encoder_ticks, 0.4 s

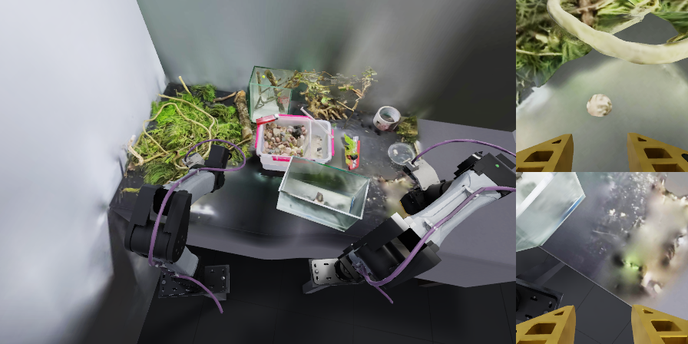R joints -61 75 76 -89 -16 -81, 139 -387 218, 26 9 -96, 35 -94 0, 32. L joints -17 93 45 -23 -28 -50, 322 212 44, 41 36 -84, 61 -79 -4, 32. Camera -104 45 891, 47 -3 -88, -7 -100 0
1357,2898,2912,1040,1868,1130,32,1852,3101,2558,1786,1730,1484,32

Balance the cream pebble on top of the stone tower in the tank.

1357,2898,2912,1040,1868,1130,32,1861,3093,2538,1834,1705,1484,31
